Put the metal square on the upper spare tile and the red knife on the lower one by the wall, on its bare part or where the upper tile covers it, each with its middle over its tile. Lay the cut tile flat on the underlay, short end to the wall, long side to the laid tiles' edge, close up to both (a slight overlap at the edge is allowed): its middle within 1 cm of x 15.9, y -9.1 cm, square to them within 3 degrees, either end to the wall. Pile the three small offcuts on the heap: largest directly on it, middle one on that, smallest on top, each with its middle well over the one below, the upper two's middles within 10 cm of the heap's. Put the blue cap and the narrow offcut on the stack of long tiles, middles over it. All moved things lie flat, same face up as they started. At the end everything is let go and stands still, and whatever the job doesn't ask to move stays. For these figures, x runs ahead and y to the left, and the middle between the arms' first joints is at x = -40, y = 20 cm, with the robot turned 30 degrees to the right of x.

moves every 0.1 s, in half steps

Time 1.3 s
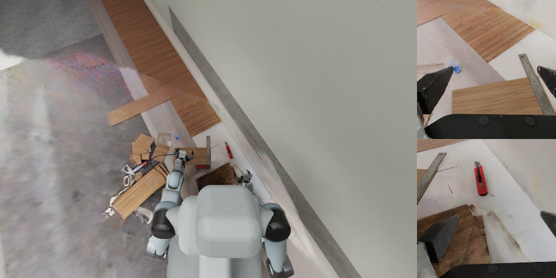C570 R560846307487559580599500516101e582751173 L456811340511556582599503485102e433762189

L508510496498508502500
L516522490496518504500
L528542480492534510490
L538558474488546514490e398476543
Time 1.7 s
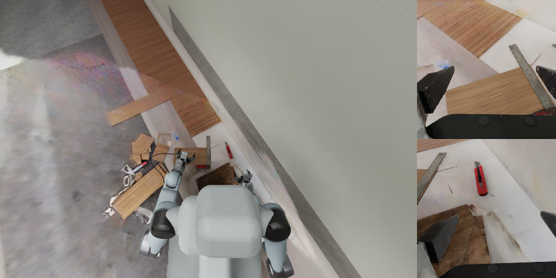C570 R560846307487559580599500516101e582751173 L461817337523560577594507467097e424760192

L542568472486552514485e393476559
L544568470486554514491
L542570470488552514487
L544570470488552514491
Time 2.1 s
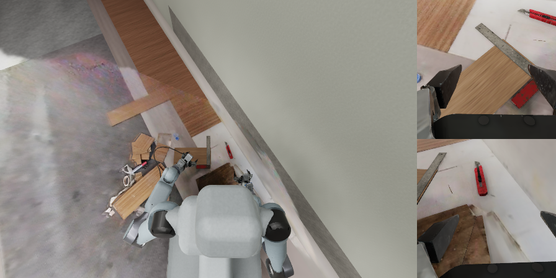C570 R560846307487559580599500516101e582751173 L471831331543570557573510433081e407756206

L542572470486552516487
L542568472486552516491
L542566472486554514487
L542568472488554514491
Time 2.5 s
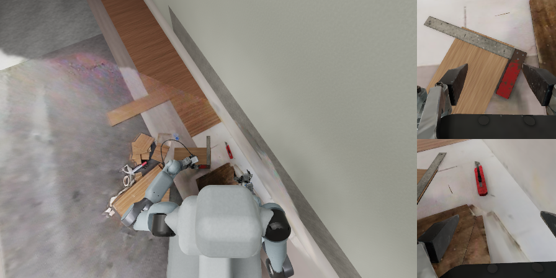C570 R560846307487559580599500516101e582751173 L481845323553579530540508409067e402756225

L536568476488552516487
L540568474486552514491
L534558482488544512490
L524552486492534510494
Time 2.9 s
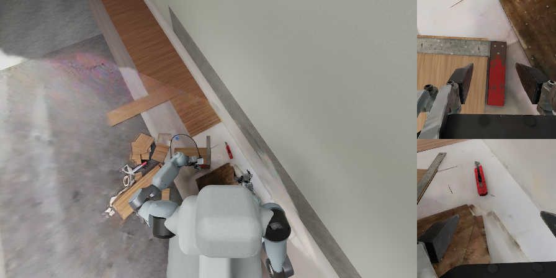C570 R560846307487559580599500516101e582751173 L489858318551586505506502400054e406758243

L512542492496518506500
L506536496
L500522498
L502508500
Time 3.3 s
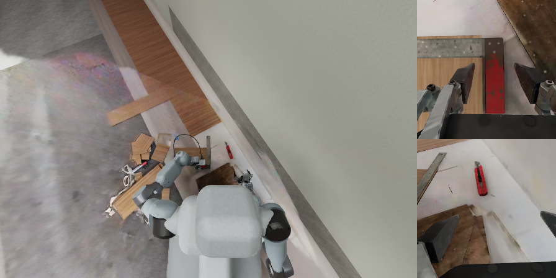C570 R560846307487559580599500516101e582751173 L490864317550587501501500400052e410760247

hold
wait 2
L502512498500498498500
L500524494
L498534492
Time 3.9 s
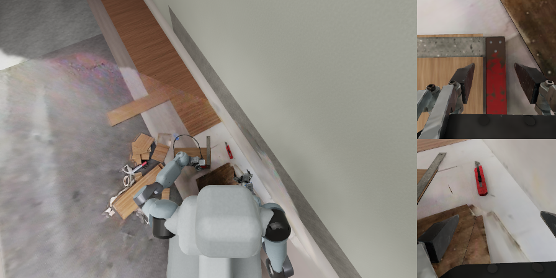C570 R560846307487559580599500516101e582751173 L490866317550586502502501400052e410760247

L498536494
L500528496
L498518498
L500508502
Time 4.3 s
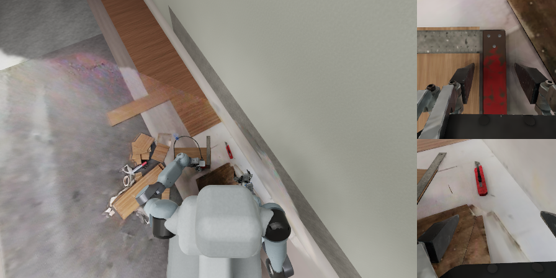C570 R560846307487559580599500516101e582751173 L490871316550586501502500400052e413762247

hold
L500498500500500500464
L498498500500500500464
L498498500500500500475
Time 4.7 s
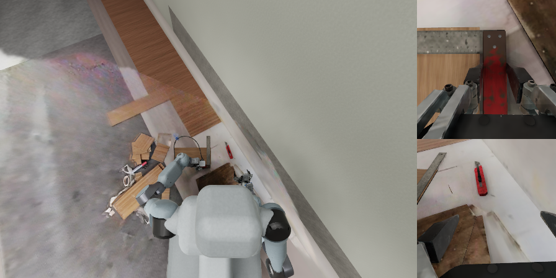C570 R560846307487559580599500516101e582751173 L490871316551586501502500400030e413762247

L498500500500500502487
L498500500500500500487
L498500500500500500487
hold
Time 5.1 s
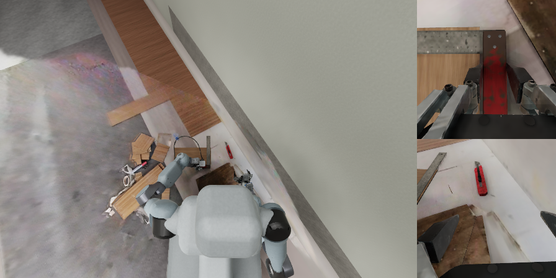C570 R560846307487559580599500516101e582751173 L490871316550586501502500400030e412762247

L498478500
L498454500
L502428486502510498490
L504414470502522498490
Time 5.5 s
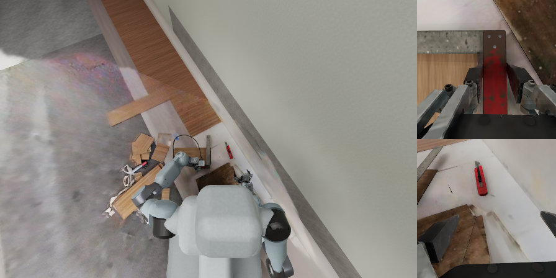C570 R560846307487559580599500516101e582751173 L489862314549587498497500400030e408759247

L502440458502542498490
L504468454502556498490
L499488448500560500490
L493496444500560500490
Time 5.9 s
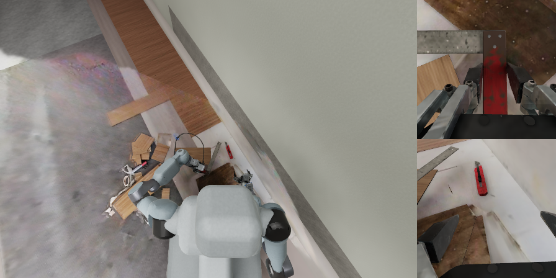C570 R560846307487559580599500516101e582751173 L488856302546586479458500409030e404755252

L491500440500560500490
L493500440500560500490
L499498440500560500490
L499498440500560498490
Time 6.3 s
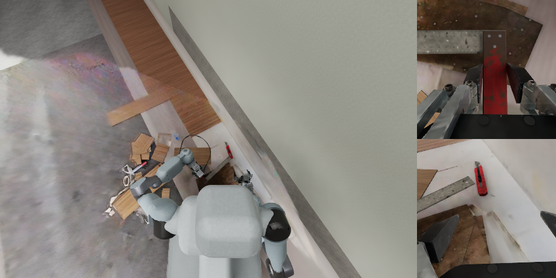C570 R560846307487559580599500516101e582751173 L485856289532587461423500436030e406754258

L499498442500562498490e510486544
L497500444500562500490e511484552
L497516450502554500490
L499530450500546498490
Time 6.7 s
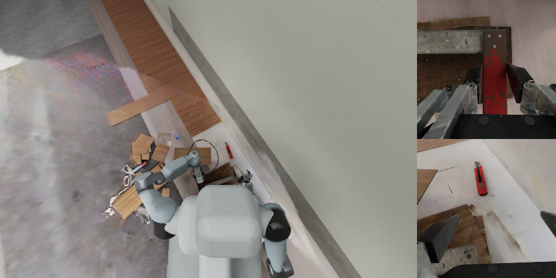C570 R560846307487559580599500516101e582751173 L484858278514587452404500472030e409752266

L500550466498524500490e526502528
L502564490500506500490e528500530
L492552504
L492534500
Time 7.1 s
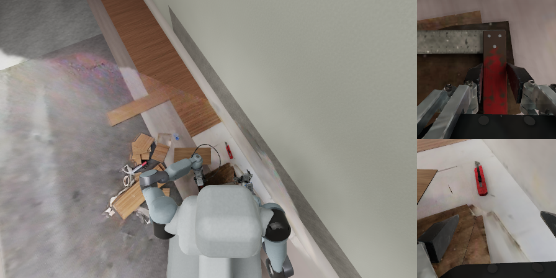C570 R560846307487559580599500516101e582751173 L484869275511587452402500479030e414753270

L502514500
L504504496e504496510
L504500496e502496510
hold
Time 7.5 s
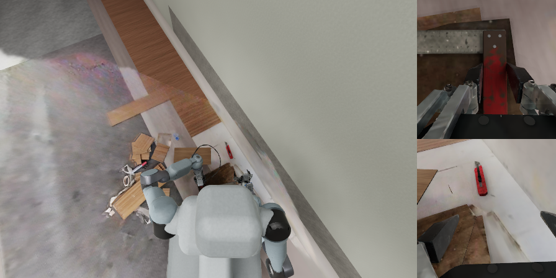C570 R560846307487559580599500516101e582751173 L484870275511587451402500479030e415753271

hold
hold
R494506516496498500495 L502500500500500500515
R488510532494498498495 L502500500500500500515
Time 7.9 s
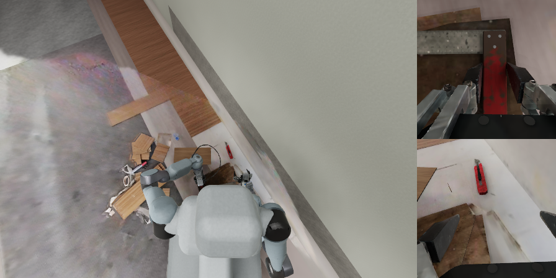C570 R560847309487561579599499516099e582753176 L484870275511587451402500479036e414753271

R473516568490496498485 L502478502500500500512
R465528592484494498487e525558594 L500456504e478472518
R459526612484492498478e529564620 L484452532500480498500e458460514
R459530612482490494485 L467460556500462498500
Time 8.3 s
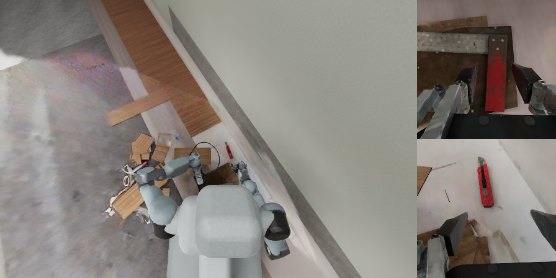C570 R553853327486570570598499521078e584764194 L483862279517586452405501469043e409748272

R457534612482490496478 L449480577500448500500
R459532614482492498485 L453494588500442498500
R467536596484494496481e501528632 L445502589498440500500
R469536580486494496488e507514622 L441506585496440500500
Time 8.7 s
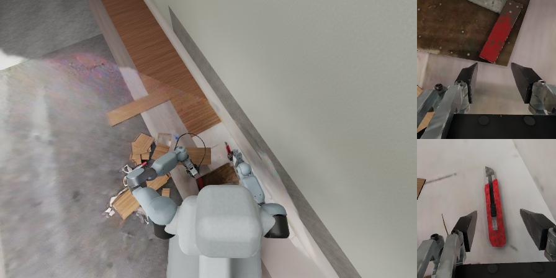C570 R545859348484578560597500526055e582772218 L474859296537585462426502433043e401743268

R486538542490494496493 L443506587498440500500
R496532520 L439506587498438500500
R498524498 L441506585498438500500
R498510498e520496512 L441506585498440500500
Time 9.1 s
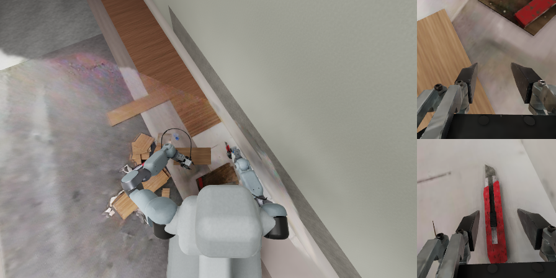C570 R544864352483580557596500527051e583772228 L465859315551584481462502407043e397742265

Re526494512 L443504585496440498500
L441504585496438500500
L439506585500438500500
L443506581502440498500e498514472
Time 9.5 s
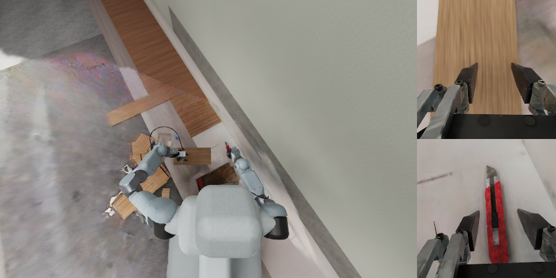C570 R544864352483580557596500528051e586772229 L454859335556583505506501400043e396743261

Re524494510 L443506579500440498500e504518474
Re528492512 L447504581500440498500
L453502584500440498505
R496500498 L453504582500440498505
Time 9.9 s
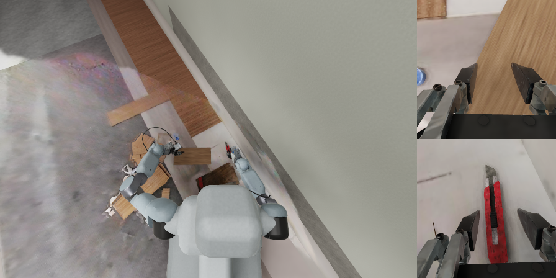C570 R544864352484580557596500527051e588771230 L443859353550582529549501413046e397746258

L453504582502442498505
Re524492512 L451504582502442498500
Re526490514 L451504580500440498500
L451504580500440496500
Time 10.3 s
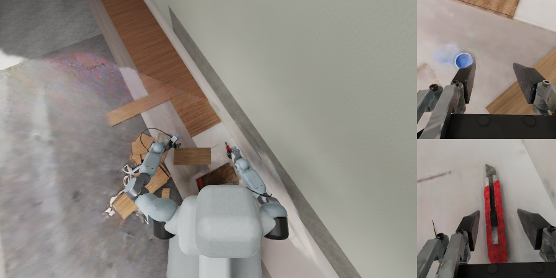C570 R544865352484580557596500528051e590770232 L433859371533580549582501443049e402751258

L461506566502448496500
L465510552500454498500
L480520528500474500500
Re522492514 L490528516500492500500e532514520
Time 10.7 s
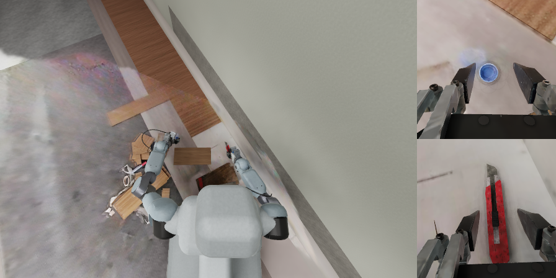C570 R544865352483580557596500527051e591770232 L428862381521579557594500465049e409755260

Re520492512 L486520506
L490506502
L494500500
hold
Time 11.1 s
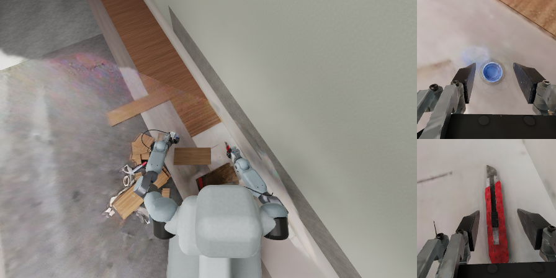C570 R544864352484580557596500528051e593769233 L427863382521580557594500466049e411756261

hold
hold
hold
hold
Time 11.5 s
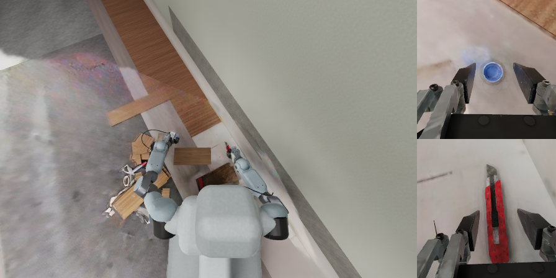C570 R544864352483580557596500527051e593769233 L427863382520580557594500466049e411756261

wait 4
R498512504
R496526506500502500500
R496536502
R498540496
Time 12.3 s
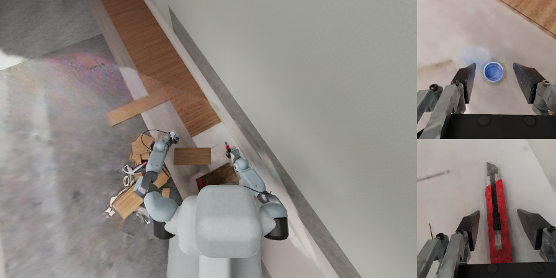C570 R543869353484580558596500526051e591770235 L427863382520580557594501466049e411756261

R502530496
R500522496e506496514
R498510500e508496512
R502506500
